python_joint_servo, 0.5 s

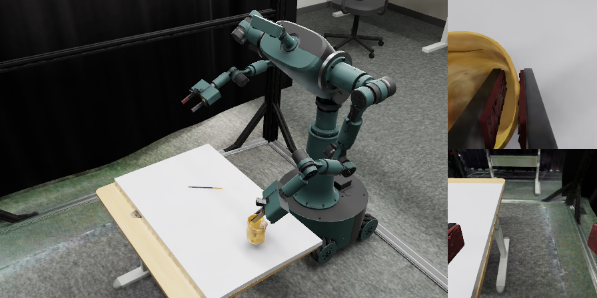R joints 100 -91 76 125 -31 -26 -157, 313 -416 187, 92 0 -40, 1 -100 1, 86. L joints -132 -103 95 -122 -8 83 31, 468 321 96, 56 -35 -75, -54 -84 -1, 8. Camera 1266 1301 1268, -46 -68 -56, -83 56 0
right.servo_j([1.752, -1.597, 1.326, 2.189, -0.540, -0.460, -2.732])
right.gripper.move(0.086)
left.servo_j([-2.309, -1.797, 1.658, -2.121, -0.133, 1.446, 0.548])
left.gripper.move(0.008)

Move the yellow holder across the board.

right.servo_j([1.752, -1.605, 1.329, 2.177, -0.543, -0.447, -2.732])
left.servo_j([-2.366, -1.663, 1.608, -1.992, -0.406, 1.448, 0.727])
left.gripper.move(0.000)
